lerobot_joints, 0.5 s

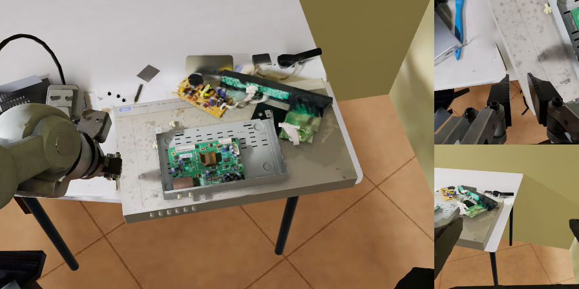R joints -100 63 72 133 40 -31 -26, 420 -332 227, 93 26 -27, 27 -96 0, 100. L joints -56 -46 109 -98 -136 30 -23, 566 211 94, 34 -14 -93, -25 -97 5, 18. Camera 106 86 887, 53 -6 -85, -12 -99 0
{"right_j1.pos": -100.1, "right_j2.pos": 62.6, "right_j3.pos": 72.5, "right_j4.pos": 132.7, "right_j5.pos": 39.9, "right_j6.pos": -30.5, "right_j7.pos": -26.4, "right_grip.pos": 100, "left_j1.pos": -56.0, "left_j2.pos": -46.1, "left_j3.pos": 109.0, "left_j4.pos": -98.1, "left_j5.pos": -136.3, "left_j6.pos": 30.4, "left_j7.pos": -22.9, "left_grip.pos": 18}

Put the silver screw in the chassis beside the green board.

{"right_j1.pos": -100.1, "right_j2.pos": 62.6, "right_j3.pos": 72.5, "right_j4.pos": 132.7, "right_j5.pos": 39.9, "right_j6.pos": -30.5, "right_j7.pos": -26.4, "right_grip.pos": 100, "left_j1.pos": -59.4, "left_j2.pos": -48.3, "left_j3.pos": 112.7, "left_j4.pos": -101.9, "left_j5.pos": -135.0, "left_j6.pos": 29.1, "left_j7.pos": -19.1, "left_grip.pos": 18}
